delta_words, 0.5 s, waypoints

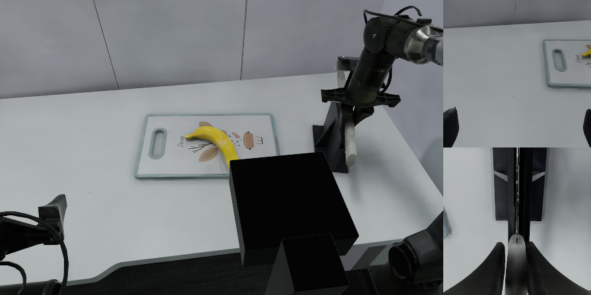R 278 506 513, -1 100 3, 100 1 -9, 15. L -283 404 243, -6 50 86, 100 3 5, 100. Camera 659, 0 76 66, 100 0 0

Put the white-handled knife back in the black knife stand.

R right 1 down 15 near 1 tipnear 6 tipleft 1 close 15 L right 0
